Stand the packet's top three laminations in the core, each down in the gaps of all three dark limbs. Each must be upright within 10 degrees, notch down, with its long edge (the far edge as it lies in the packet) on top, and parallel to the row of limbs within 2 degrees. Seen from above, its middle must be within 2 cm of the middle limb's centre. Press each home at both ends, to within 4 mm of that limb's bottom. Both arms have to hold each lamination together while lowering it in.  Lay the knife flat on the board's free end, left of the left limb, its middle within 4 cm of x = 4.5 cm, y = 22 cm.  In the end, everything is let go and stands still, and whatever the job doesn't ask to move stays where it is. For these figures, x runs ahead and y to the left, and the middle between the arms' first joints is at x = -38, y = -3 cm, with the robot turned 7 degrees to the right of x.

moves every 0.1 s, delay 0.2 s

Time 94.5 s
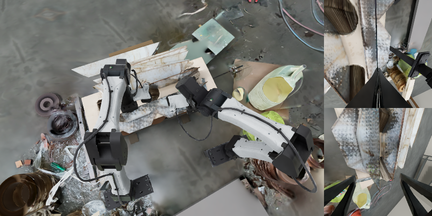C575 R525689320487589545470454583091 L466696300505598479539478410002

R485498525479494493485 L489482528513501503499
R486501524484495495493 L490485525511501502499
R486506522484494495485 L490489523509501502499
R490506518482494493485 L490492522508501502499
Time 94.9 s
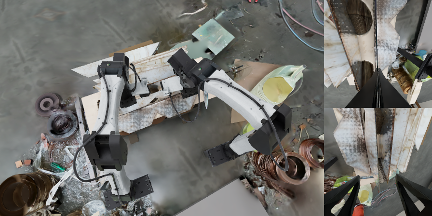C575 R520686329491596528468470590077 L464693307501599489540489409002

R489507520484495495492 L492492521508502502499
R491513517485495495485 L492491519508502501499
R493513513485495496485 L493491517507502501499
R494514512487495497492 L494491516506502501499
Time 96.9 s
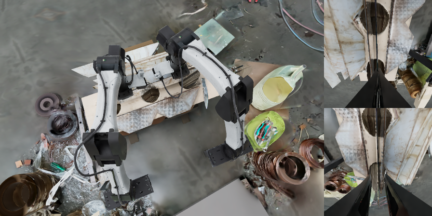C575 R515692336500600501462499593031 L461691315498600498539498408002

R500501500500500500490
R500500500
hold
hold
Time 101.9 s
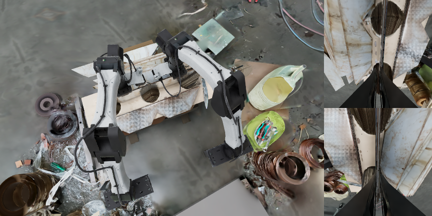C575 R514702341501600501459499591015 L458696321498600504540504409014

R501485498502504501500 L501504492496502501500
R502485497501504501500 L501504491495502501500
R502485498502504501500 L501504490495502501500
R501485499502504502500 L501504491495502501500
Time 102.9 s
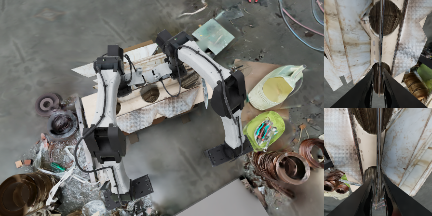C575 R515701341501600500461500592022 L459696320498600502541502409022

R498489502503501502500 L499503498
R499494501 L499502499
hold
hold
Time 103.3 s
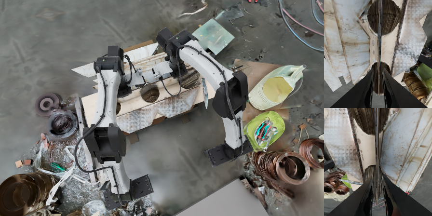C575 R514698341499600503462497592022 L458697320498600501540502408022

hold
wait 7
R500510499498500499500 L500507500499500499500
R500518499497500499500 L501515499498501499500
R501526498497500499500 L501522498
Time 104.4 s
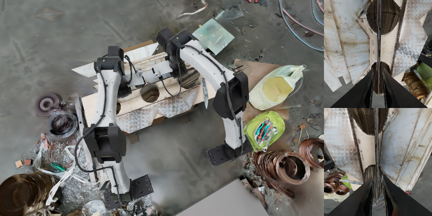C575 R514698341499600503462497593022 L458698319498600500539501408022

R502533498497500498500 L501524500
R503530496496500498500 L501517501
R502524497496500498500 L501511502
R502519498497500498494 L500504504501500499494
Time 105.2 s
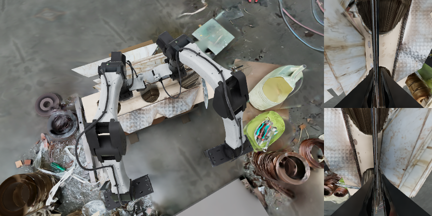C575 R514704341499600503462497593011 L458707319497600498538500408010

R502516499497500498500 L503500500
R502516498497500498500 L504500500
R502516498497500498500 L504500500
R501515498497500498500 L504500500
R502516498497500498500 L503500500
R502515498497500498500 L504500500
R502516498497500498500 L504500500
R501516497497500498500 L504500500
R501516497497499498508 L503500500500499498508
R501515498497500498508 L503500500500499498508
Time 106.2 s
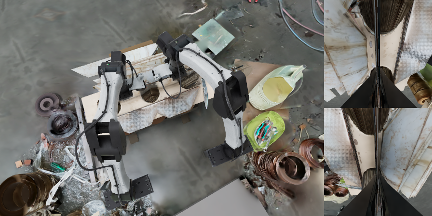C575 R514704341499600503463497593008 L458707319497600499537500407008

R502513498497500498506 L502500500500499499506
R501502499 L497499500
R500495500 L494499500500500504500
R499494500 L494499500500501504500
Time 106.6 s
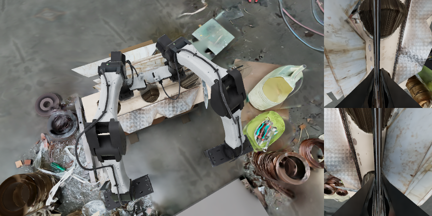C575 R515709341502600500463501593016 L460707319502600498539498408015

R499485501 L494490501500501504500
R499476501 L494481502500501503500
R497465505 L495470503501501503500
R496459505 L496462505502501502500
R496462504 L498462505503501501500
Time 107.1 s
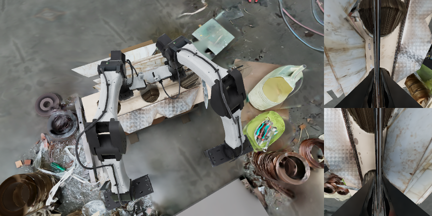C575 R515705341502600499463501593016 L459704319500600496539496408016

R496469503 L499466504504501501500
R497481502501499502494 L500478507505501501494
R497489501501499502494 L499486506504500501494
R498496499500499501487 L499491505503500501486
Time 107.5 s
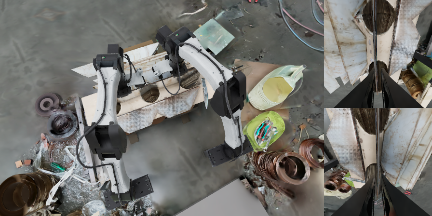C575 R515694341501600501463500593014 L459695318499600496539496408014

R499497498500499501490 L500493504503500501489
R499501498 L500497504504500501500
R500504498 L499500504504500501500
R500507498 L499504502
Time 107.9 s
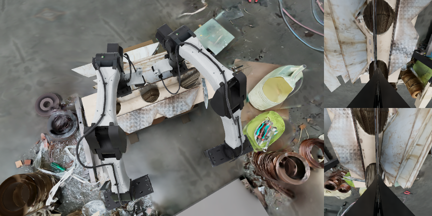C575 R515695341502600500463500593000 L459694318499600495539496408000

R500506498 L499502501
R499502498 L499498501503500501500
R500500498 L499496501504500501500
R499499499 L499499501503500501500
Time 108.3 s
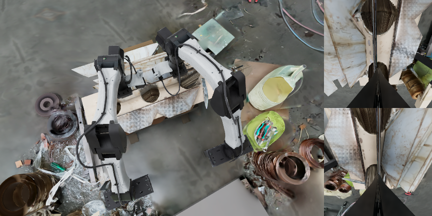C575 R515699340503600499463502593000 L459698318499600495539495408000

R499500499 L499501501
R499503498 L499503501
R500505498 L499506500
R500505498 L499506500
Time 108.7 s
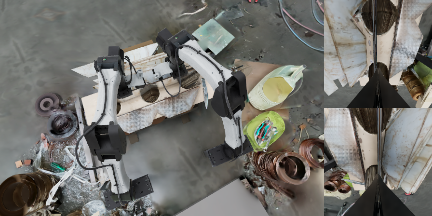C575 R515699340502600500463500593000 L459698318499600496539497408000

R500505498 L499506500
R500505498 L499506500
R500505498 L499506500
R500505498 L499505500
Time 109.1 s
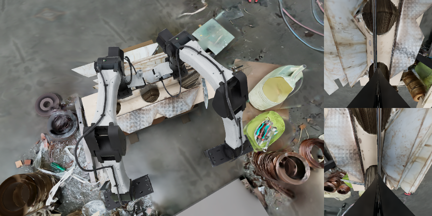C575 R515700340501600501462499593000 L459698318499600497539498408000

R500505498 L499505500
R500505498 L499505500
R500505498 L499506500
R500505498 L499505500
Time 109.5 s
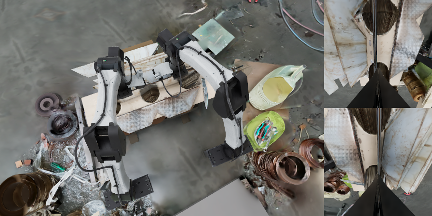C575 R515700340501600502462499593000 L459698318499600497539498408000

R500505498 L499505500
R500505498 L499506500
R500505498 L499506500
R500505498 L499506500
R499494500 L499495501
R499483501 L499484501
R497471503 L499472504
R494461506502500502500 L498461509504500501500
R500469503504504505514 L494467502506499501514
R506481500506509508506 L489478492507498501506
R515487491506516510505 L484483477505497501500
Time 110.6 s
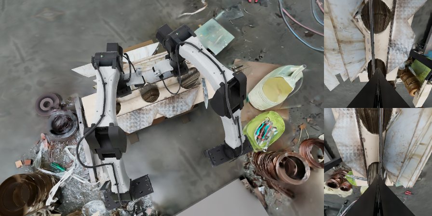C575 R515692340502600500462501593004 L459691317499600494539495408004

R523480488507521512500 L478475468507496502500
R526476488508525513506 L474469466509496502506
R525478488508526514505 L474470466510496503506
R524483487507526513507 L474476466508496503505
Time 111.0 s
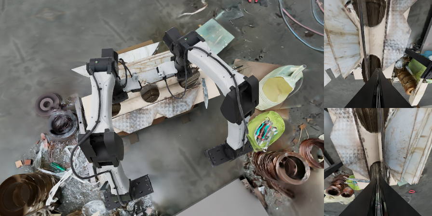C575 R521693337494600506476493597008 L454690307500600493544494411004

R524486487506526513505 L474479465507496503500
R523486488506526513507 L473481465507496504500
R523487488507526514505 L472481466507496505500
R523488489507526514507 L472482466507496505506
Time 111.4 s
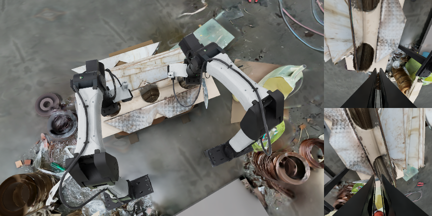C575 R529692333485598516501484599017 L446686295500600496551496414008

R524489488506526514505 L471484466507496505506
R523490489506526514507 L471485465507496505505
R523492490506526514505 L471485465506496505500
R522494490506526514507 L471486466506496505500
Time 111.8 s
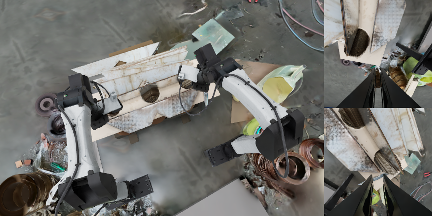C575 R537691329478593528526478594026 L438684283499600498559499419015

R522495490506527514505 L471488466506496506500
R521497491506527514507 L471489466506496506505
R522499492506527514505 L471489466505496506505
R521502494506527513507 L470489466505496506500
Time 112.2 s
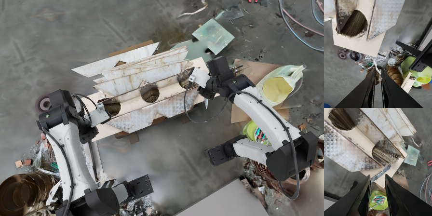C575 R544693325475588541550476583034 L429682271497600501567502426018

R520504495506527513505 L470490466505496506500
R519507497506527513505 L471491466504496506500
R519510498506528513500 L472491466504496506500
R517513499506528512505 L472492467504496506506
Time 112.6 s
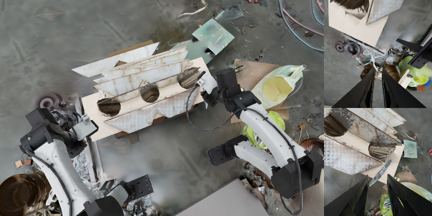C575 R548696322474581552570479568042 L419681259495600502575505434020

R516514500506529512500 L472492467505495506506
R514517501506529512500 L473493467505495506505
R511516501506527512500 L475493470504496506500
R509510501505522509500 L483493480504500505500
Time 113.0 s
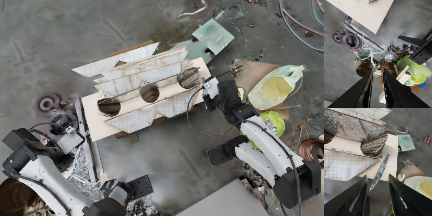C575 R552704321478575563587485548046 L409681247492600503582508443026

R508507503505520508500 L486493485504501505500
R506504505506518507500 L487493487504500505500
R506506504504517506500 L487493487504499505500
R506506503503515505500 L488493489503500504500
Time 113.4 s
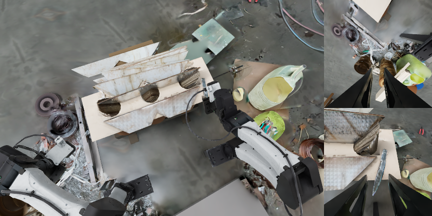C575 R554709321483570569594491532046 L404681240491599504585510448027

R506503503503513504500 L490493492503501504500
R505501504504511504500 L490493494503501504500
R504501504504510504500 L490493495503501504500
R503501504503509503500 L489493496503501504500
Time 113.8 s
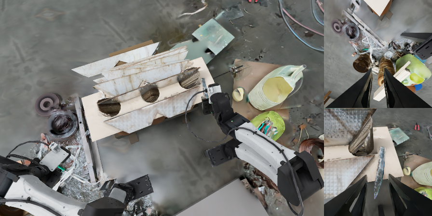C575 R554713320488569572597494522046 L402681236490599504587511451027

R503501503503509503500 L488493496503501504500
R503500504503509503500 L488493497503501505500
R503498504503508502500 L489492499503501505500
R503496504503506501500 L491491501502502505500
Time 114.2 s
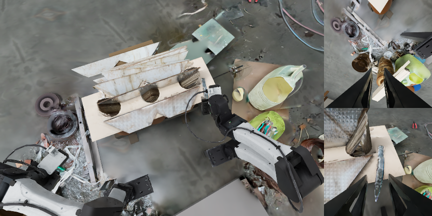C575 R555715320490567573599497517046 L400681234490599505588511453027

R502494504503505501500 L493492502502502505500
R502494504503504501500 L493491502502502505500
R501494504502503501500 L493491502502502505500
R501494504502503501500 L493491502502502505500
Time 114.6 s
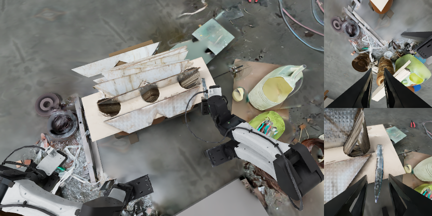C575 R555716320491567573599497515046 L400681233490599505588511453027

R501494503502503501500 L494492502502502504500
R500494503502502501500 L495492501502501503500
R499494503 L497494501
R499495503 L499496501
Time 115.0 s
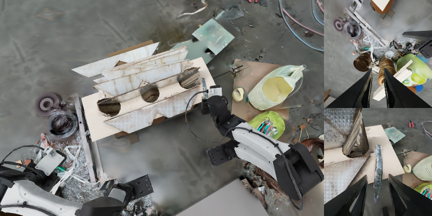C575 R556715321493567574599497512046 L398680234488599506587514452027

R498495503
R498496502
R498496502
R498496502
R498497502
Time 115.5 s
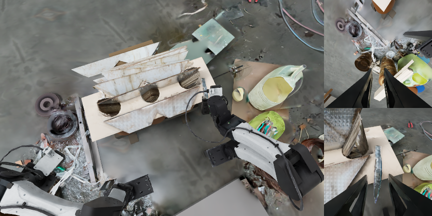C575 R556715321493566575599497511046 L398680234487599507586514452027

R499498502
R499499501
hold
hold
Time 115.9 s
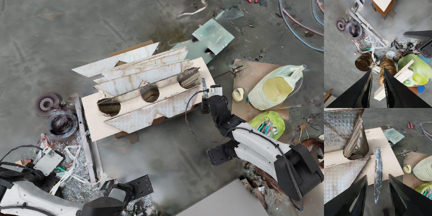C575 R555714321493566575599498511046 L398679234487599507586515452027

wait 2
R499507501500501499500
R499513502
R501516501
R504519497498502498500
R506520495497502498500
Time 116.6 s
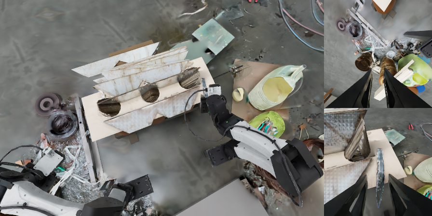C575 R554715323492564577599498512046 L398679234487599507586515452027

R507522493497502497500
R508519491497501497500
R509520490496501497500
R509520491497501498500
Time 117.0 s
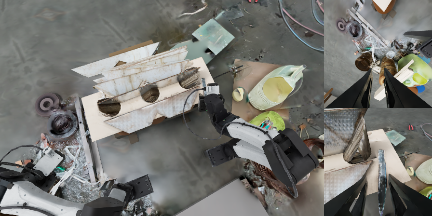C575 R553717325493564577599498511046 L398679234487599507586515452027

R509521491497501498500
R510520489496501497500
R510516489496501497500
R509513490497501498500
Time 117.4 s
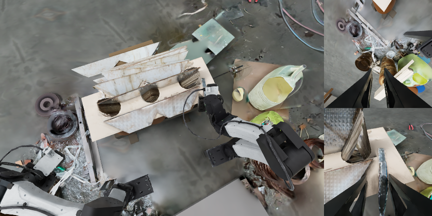C575 R553720325493563577599498511046 L398679234487599507586515452027

R509512490497501498500
R509512490497501497500
R509512490496501497500
R508509492497501498500
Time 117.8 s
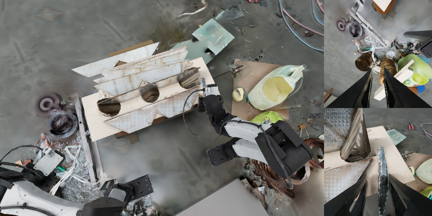C575 R553720324493564577599498511046 L398679234487599507586515452027

R505506495
R504504497
R504504496
R503504497
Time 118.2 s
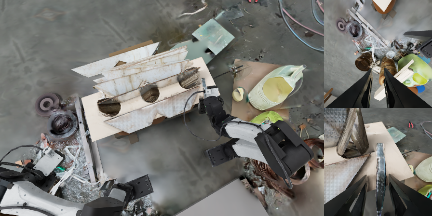C575 R554721323493565576599498510046 L398679234487599507586515452027

R503504497
R503504497
R502504497
R502504497
R502504497
R502504497
R502504497
R502504498
R501503498
R501503498
R501502499
